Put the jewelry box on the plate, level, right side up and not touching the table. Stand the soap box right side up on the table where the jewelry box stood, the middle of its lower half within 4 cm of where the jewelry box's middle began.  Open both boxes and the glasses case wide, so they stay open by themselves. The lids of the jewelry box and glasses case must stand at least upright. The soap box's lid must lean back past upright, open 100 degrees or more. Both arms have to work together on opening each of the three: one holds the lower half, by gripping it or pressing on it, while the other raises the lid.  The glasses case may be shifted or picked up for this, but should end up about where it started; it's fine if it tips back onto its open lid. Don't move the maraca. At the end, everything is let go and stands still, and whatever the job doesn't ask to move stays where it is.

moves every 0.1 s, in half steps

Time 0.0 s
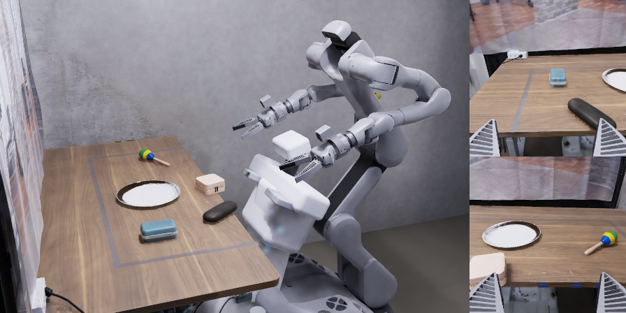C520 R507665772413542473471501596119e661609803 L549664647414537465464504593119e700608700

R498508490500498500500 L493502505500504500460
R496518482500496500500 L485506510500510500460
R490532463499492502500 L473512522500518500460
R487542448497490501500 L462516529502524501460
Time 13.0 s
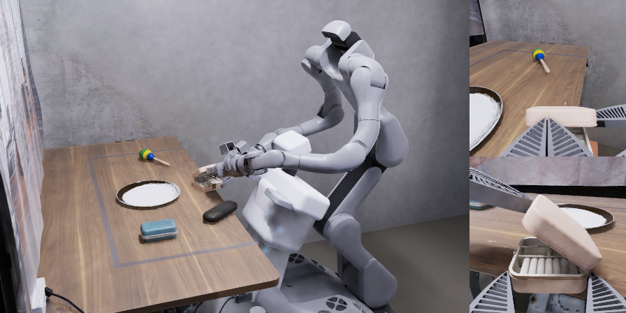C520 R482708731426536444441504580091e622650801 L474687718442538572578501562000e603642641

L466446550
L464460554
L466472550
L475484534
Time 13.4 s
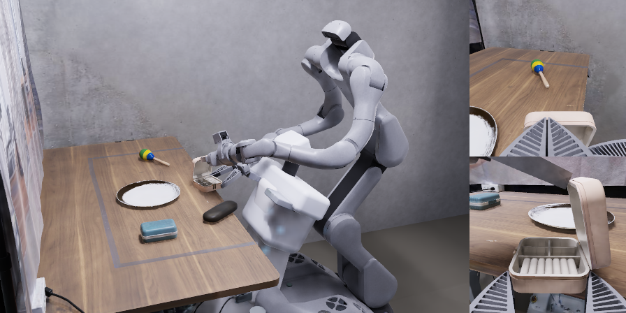C520 R482708731426536443440504580091e622650801 L468680727442537572578501562000e596641644

L479492527
L480498525
L482498525
L485498519
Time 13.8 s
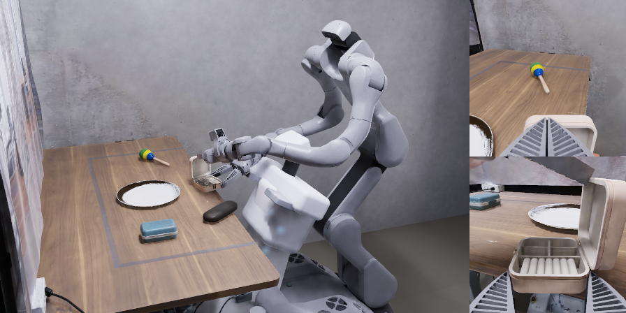C520 R482708731426536443440504580091e622650801 L464679732442537573578501562000e592641647

L492500511
L493502510
L493504510
L493504510
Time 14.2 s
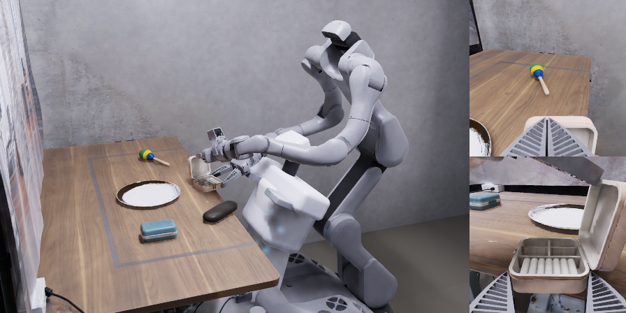C520 R482708731426536443440504580091e622650801 L462679734442537572578501562000e590641648

L494502508
L494502508
L493502510
L495502509
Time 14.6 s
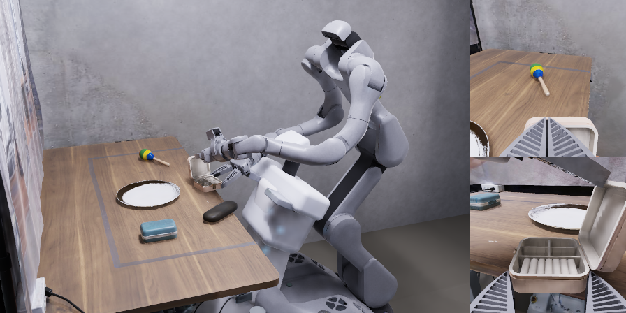C520 R482708731426536443440504580091e622650801 L461680736442537572578501562000e588640649

L498500504
hold
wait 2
L507496488500500500540
L515492476500498500540
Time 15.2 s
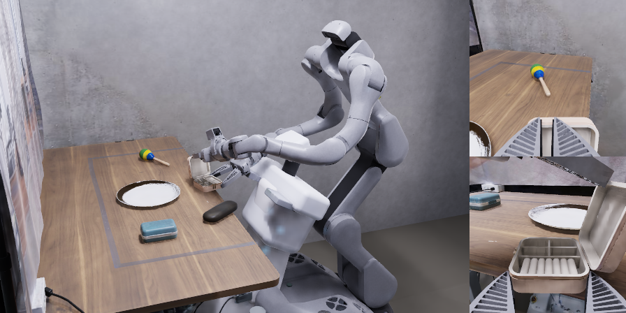C520 R482708731426536443440504580091e622650801 L461679735442537572578502562012e588640649

R502494501 L522494455500492500540
R502486501 L528502440501488498540
R502492501 L524506447502488496540
R497488501 L518512446502484496536
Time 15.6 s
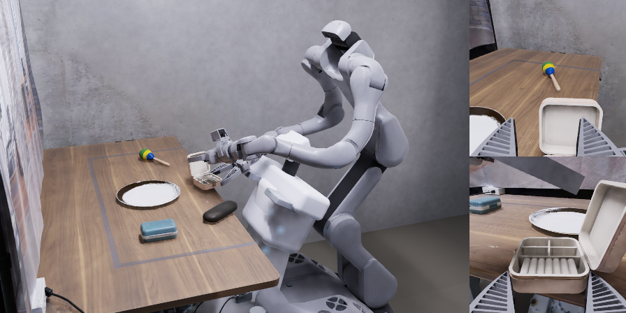C520 R482705730426535443440504580091e622650801 L464678723435537567572502569083e598643645

R493478501 L513512437501480498521
R491472500 L514516431502478496509
R495484502 L513514459502486496500
R480486496 L513514459502484496500
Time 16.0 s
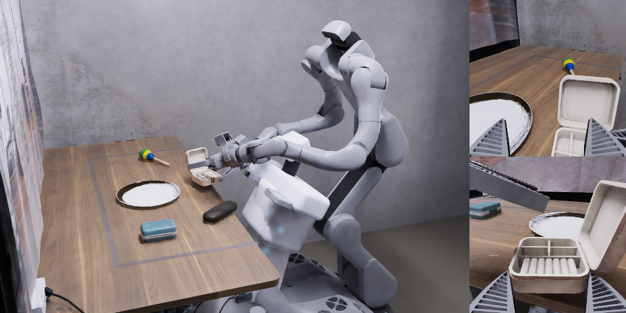C520 R481701730426536443440504580091e622651801 L465679711427537557562502578097e607645644

R464482490 L509512441501478498500
R456472485 L511516433502476496500
R469480490 L513516459502484496500
R460488485 L511514458502484496500
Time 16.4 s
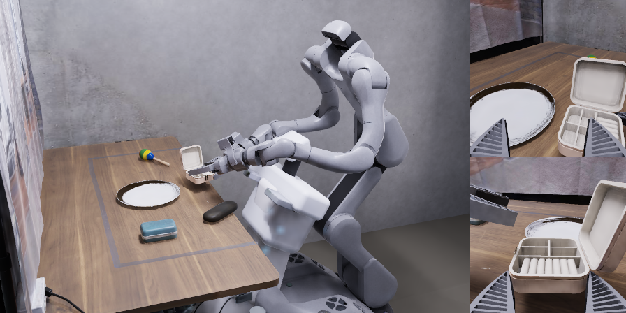C520 R474697727426536444441504580091e616653799 L466681700420538546550502586097e614648646

R443492479 L509514441501480498500
R435492474 L509514432501476498500
R453492482 L510514460502484496500
R453496482 L510512460502484496500
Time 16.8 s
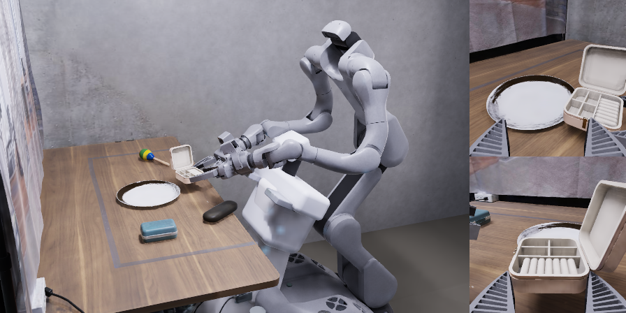C520 R464695724426536444441503580091e607656795 L466682689415539536539501592097e620649647

R444502477 L507512440501478498500
R434500471 L509516432501476498500
R454498480 L509514457501484498500
R453498482 L508512455501484498500e516512525
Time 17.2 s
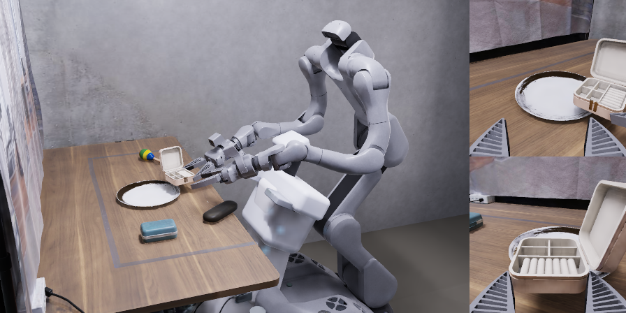C520 R453696719426536444441503580091e596658791 L467684677410539522524501597097e625651651

R443504476 L506512438501478498500
R434500471 L507516431502474496500
R453498482 L507512456502484496500
R453502482 L507510456501484498500
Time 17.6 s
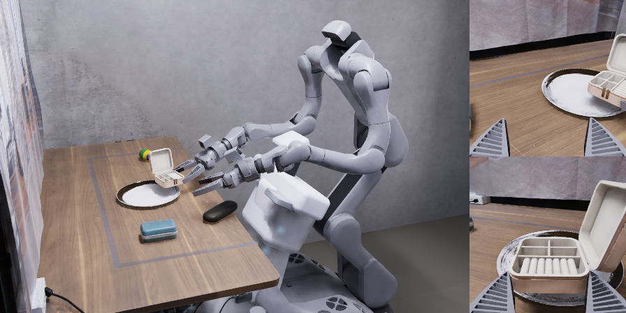C520 R443697715426536444441504580091e586659786 L467686665409540509510500600097e627653655

R444510477 L506512438501478498500
R434504471 L508516430501474498500
R453498482 L507512454501484498500
R463502485 L508514455501484498500
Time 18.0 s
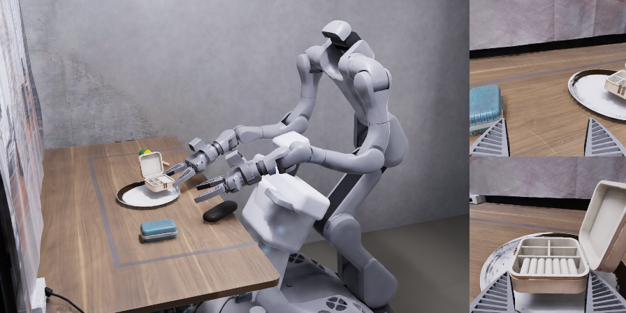C520 R434699711426536444441504580091e577658782 L467687655408540497497500600097e628655659

R461514484 L507516436499478497500
R458518482 L508518430499474497500
R468508487 L507514454501482498500
R480508491 L501518455501484498500
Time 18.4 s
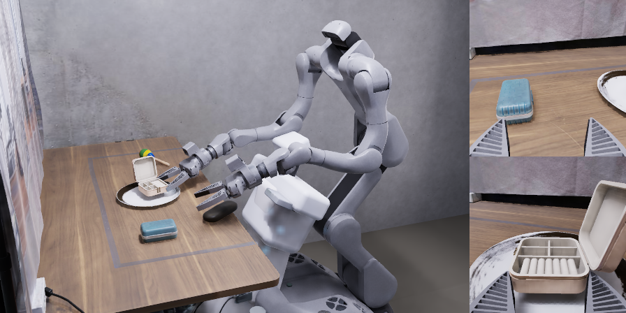C520 R427703709426536444441504580091e569656779 L468690642410541482481501598097e627656663

R486514492 L496524439501480498500
R489516494 L491522436501480498500
R492510498 L484522457500488500500
R496506498 L479524471500492500500
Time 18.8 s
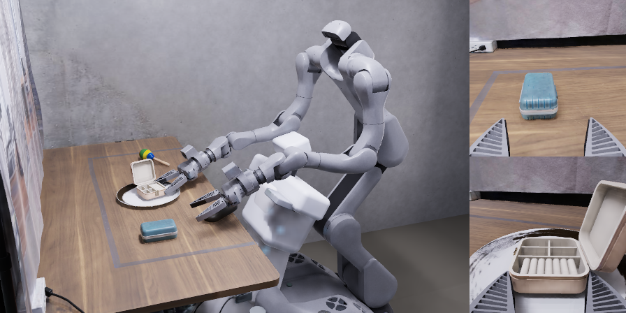C520 R425706708426536443441504580091e567655777 L466695632413542472470501595097e623656664

R498506499 L483524477
R498504499 L484516483500496500500
R496502498 L488512484
R496500498 L492506489
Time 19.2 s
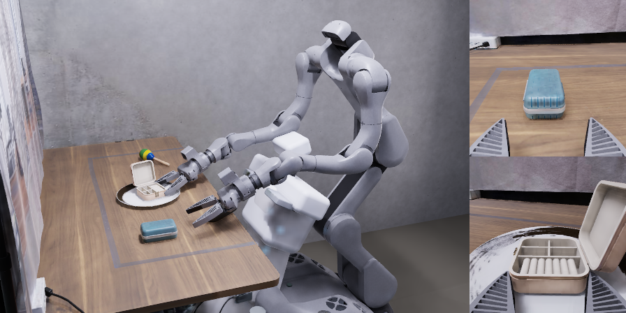C520 R425707708426536443441504580091e567655777 L463698629414542471468501595097e619656664

L495506493
R498500499 L494508494
L494510494
R498500499 L493508496
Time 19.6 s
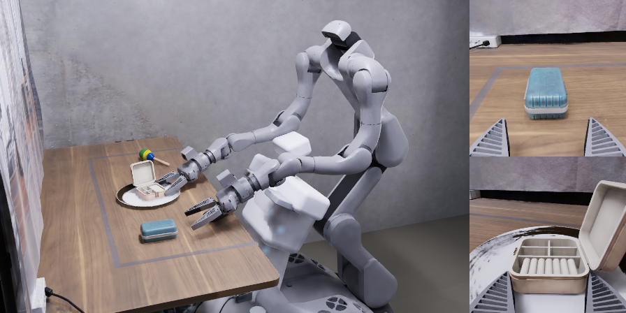C520 R425707708426536443441504580091e567655777 L462700628414542470468501595097e618656664

L492508498
R500502500 L492506498
L494506499
L497502501
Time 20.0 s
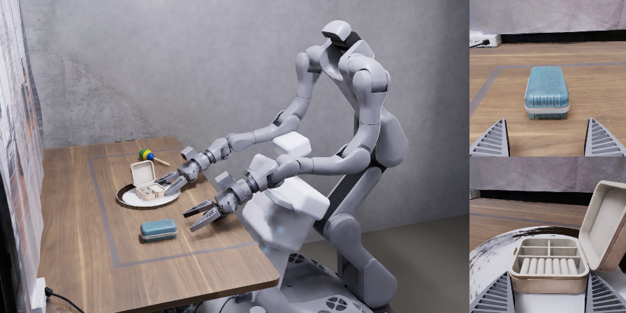C520 R425707708426536443441504580091e567655777 L461701627414542470468501595097e617656663

hold
hold
hold
R500500500500500500514 L490506497
R500498500500500500511 L480514494500498500500
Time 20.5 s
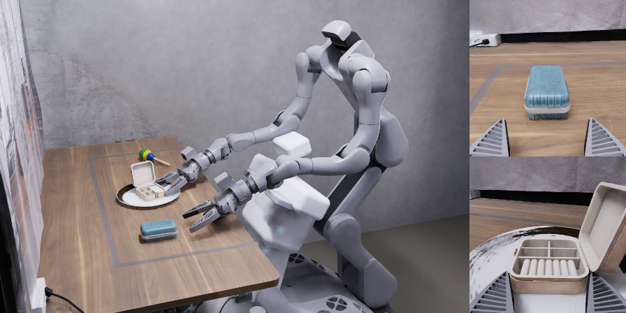C520 R425707708426536443441504580097e567655777 L460702627414542470467501595097e615655663

R505498503500500500507 L466520491
R510500507 L455522487
R524506519 L452516483
R533508527 L455508483
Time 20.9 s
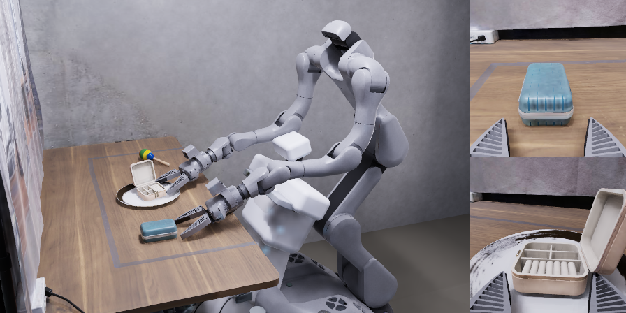C520 R427705709426535443440503580100e570656779 L452707625415542469467501594097e607653661

R538496534 L468502487
R543484534 L479498493
R530490525 L489500499
R525494520 L496500500
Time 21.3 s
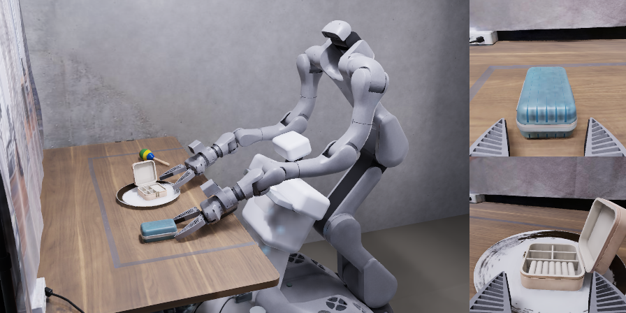C520 R433701713425535443440503580100e576658783 L448707623415542469467501594097e603652660

R523486521
R522486519
R519492515
R516496513
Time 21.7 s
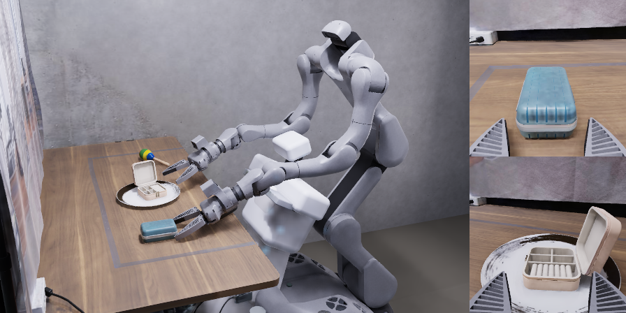C520 R436696716425535443440503580100e580658785 L448707623415542469467501594097e603652660

R512500511
R512502511
R510502510
R510502510
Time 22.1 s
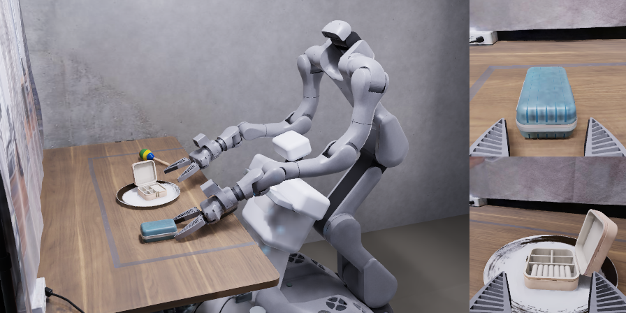C520 R438695717425535443440503580100e581658786 L448707623415542469467501594097e603652660

R510500510
R510500510
R509502509
R507506508
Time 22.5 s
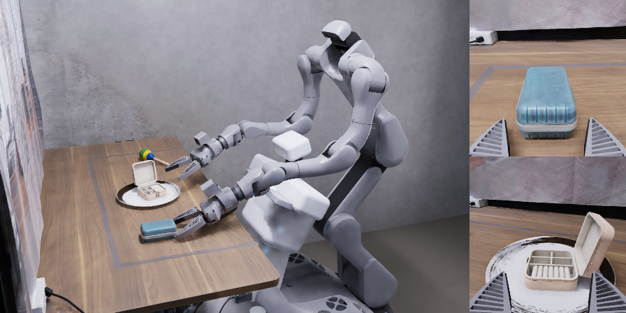C520 R438693717425535443440503580100e582659787 L448707623415542469467501594097e603652660

R505510507
R504510505
R504510505
R503506504
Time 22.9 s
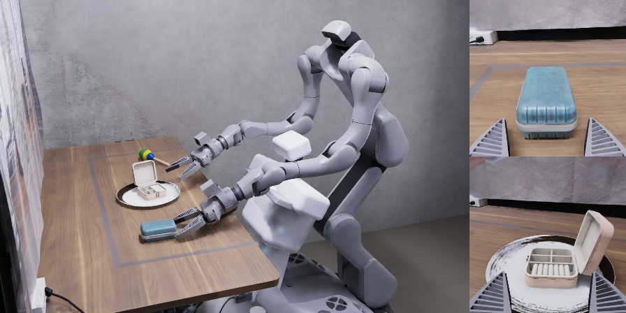C520 R439694718426535443440503580100e583659787 L448707623415542469467501594097e603652660

R501504503
hold
hold
hold
R508498506500500500460 L498500499502498501460
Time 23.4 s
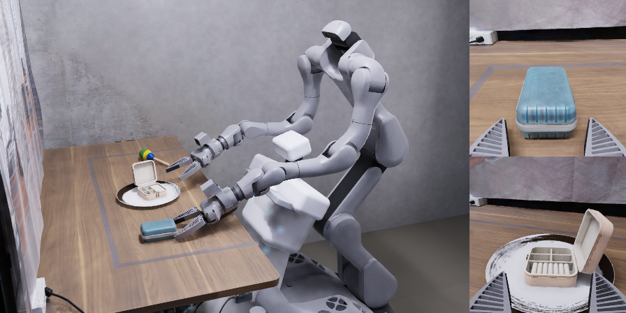C520 R439694718426536443440504580100e583659787 L448707623415542469467501594097e603652660

R514494512500500500460 L498502499502498501460
R529488522500500500460 L499500497500500500460
R541484529500500500460 L500500496500500500460
R554488536501498498460 L502500496500500500460
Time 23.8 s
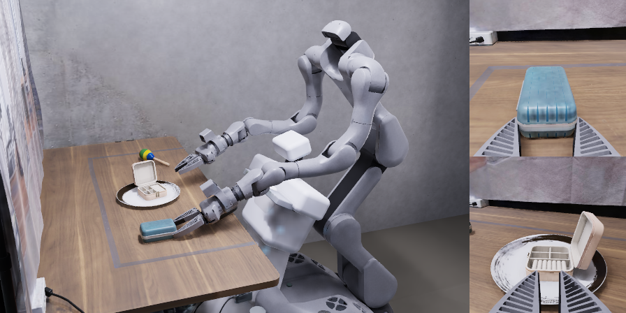C520 R444691722426535443441504580023e588659790 L448707624414542469467501594068e603652660

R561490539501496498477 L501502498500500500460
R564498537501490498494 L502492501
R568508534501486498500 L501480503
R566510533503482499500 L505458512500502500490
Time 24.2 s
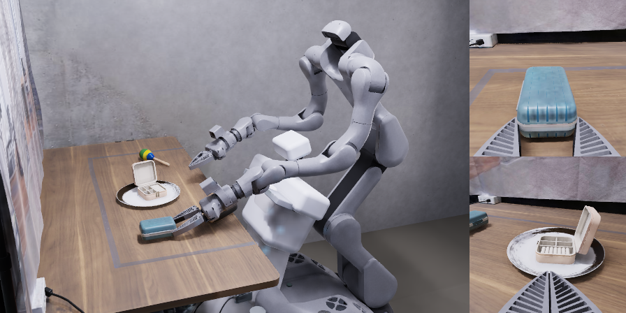C520 R458691731431537438435505575000e598657800 L447704624414542469467501594068e603652660

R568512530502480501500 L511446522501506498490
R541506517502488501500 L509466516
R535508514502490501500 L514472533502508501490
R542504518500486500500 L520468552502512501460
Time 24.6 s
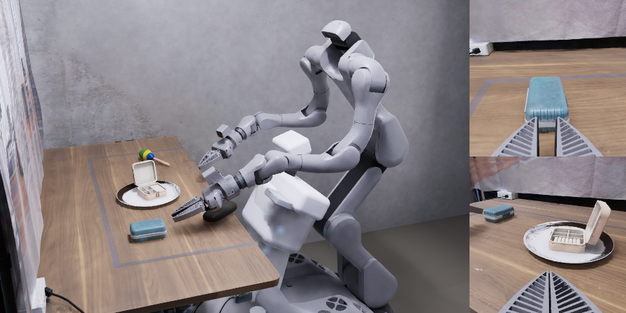C520 R466692735437537432428504569000e602656807 L449696627413542472470501595021e606653660

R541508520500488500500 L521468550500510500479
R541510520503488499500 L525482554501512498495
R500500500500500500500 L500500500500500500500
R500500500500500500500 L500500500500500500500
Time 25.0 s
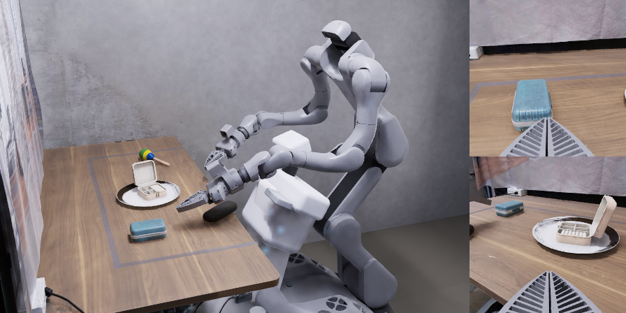C520 R472694738441538429424504565000e604654812 L452692633412542477475501597000e610654661

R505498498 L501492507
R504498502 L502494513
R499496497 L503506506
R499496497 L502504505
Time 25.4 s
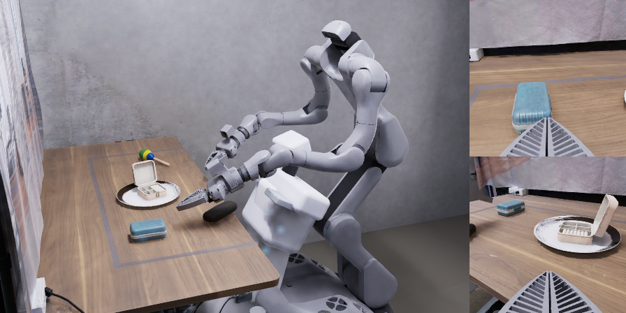C520 R473694739442539429424505565000e604654812 L452690634412541477475501597000e610654661

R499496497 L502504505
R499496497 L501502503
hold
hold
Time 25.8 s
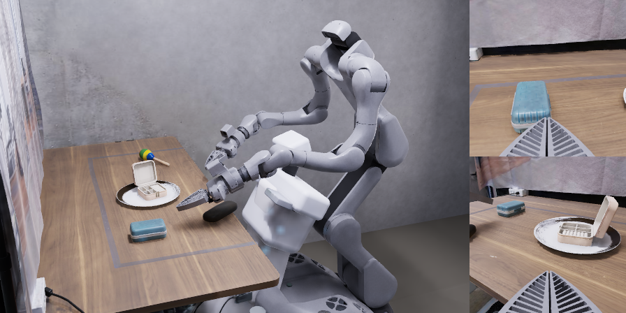C520 R473694738442538428424504564000e604654812 L452691634412541477476501597000e610654661

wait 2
L500510496500498500540
L498520490500494500540
L499530486501492498540
L498528483501492498540
